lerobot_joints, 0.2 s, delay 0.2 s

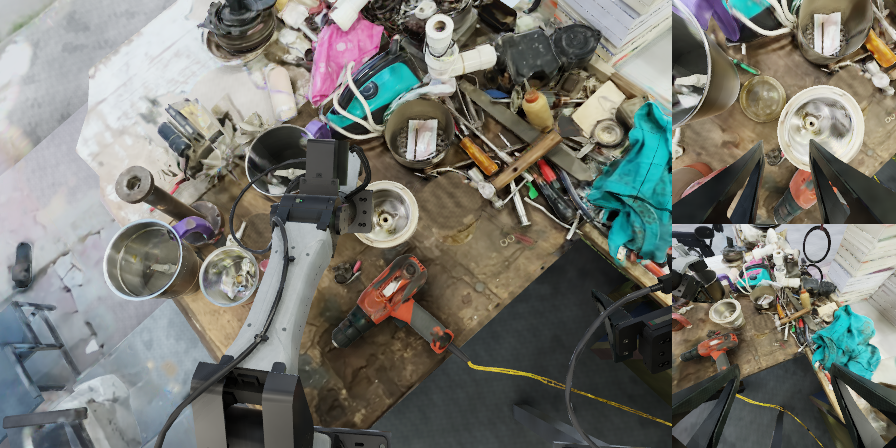R joints 0 46 50 -46 -17 -14, 252 -182 307, 72 29 -63, 37 -93 -1, 97. L joints -5 102 72 -40 2 -1, 401 190 155, 34 -6 -94, -8 -100 3, 48. Camera 167 72 915, 26 18 -95, 3 -98 -17
{"right_j1.pos": -0.1, "right_j2.pos": 45.7, "right_j3.pos": 50.0, "right_j4.pos": -45.6, "right_j5.pos": -17.1, "right_j6.pos": -14.2, "right_grip.pos": 99, "left_j1.pos": -4.8, "left_j2.pos": 102.5, "left_j3.pos": 72.4, "left_j4.pos": -39.7, "left_j5.pos": 1.5, "left_j6.pos": -1.1, "left_grip.pos": 49}

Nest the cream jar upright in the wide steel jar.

{"right_j1.pos": -0.1, "right_j2.pos": 45.7, "right_j3.pos": 50.0, "right_j4.pos": -45.6, "right_j5.pos": -17.1, "right_j6.pos": -14.2, "right_grip.pos": 100, "left_j1.pos": -3.9, "left_j2.pos": 102.0, "left_j3.pos": 69.7, "left_j4.pos": -37.2, "left_j5.pos": 3.4, "left_j6.pos": 0.6, "left_grip.pos": 49}
